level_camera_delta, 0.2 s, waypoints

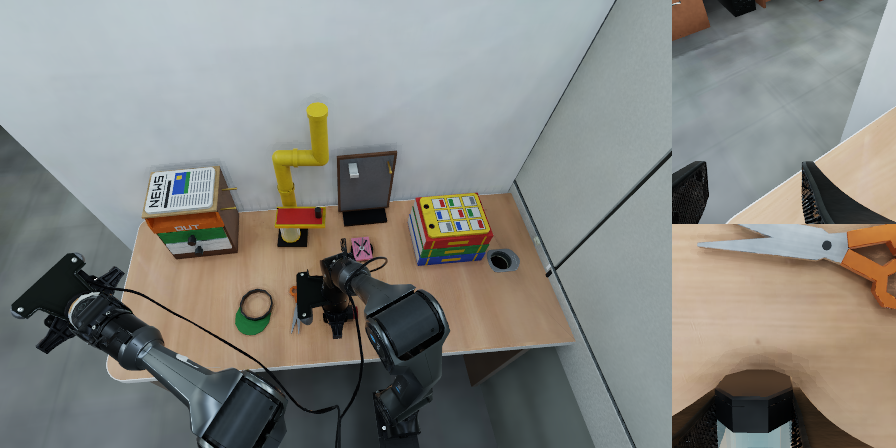R -28 890 329, -9 99 -5, -7 4 100, 36. L -497 661 272, -69 62 38, 49 0 87, 53. Camera 916, -2 83 55, 100 2 0

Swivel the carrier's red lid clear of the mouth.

R488465512503514507464 L533476491504505516501
